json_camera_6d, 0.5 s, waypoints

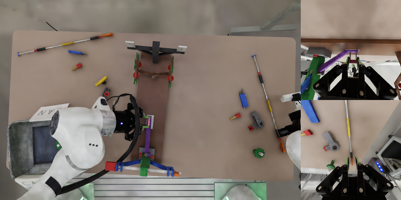R 518 120 781, 9 27 96, 96 -29 -1, 29. L -16 84 789, 70 6 71, 9 -100 0, 31. Camera 852, -2 -2 -100
{"right": {"position": [0.518, 0.120, 0.781], "rotation": [-0.273, -0.918, 0.289, 0.957, -0.288, -0.012], "gripper": 0.029}, "left": {"position": [-0.016, 0.084, 0.789], "rotation": [-0.704, -0.061, 0.707, 0.086, -0.996, 0.000], "gripper": 0.031}}

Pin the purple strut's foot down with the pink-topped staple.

{"right": {"position": [0.518, 0.120, 0.781], "rotation": [-0.272, -0.918, 0.288, 0.957, -0.288, -0.015], "gripper": 0.029}, "left": {"position": [-0.016, 0.083, 0.794], "rotation": [-0.702, -0.059, 0.710, 0.088, -0.996, 0.004], "gripper": 0.000}}
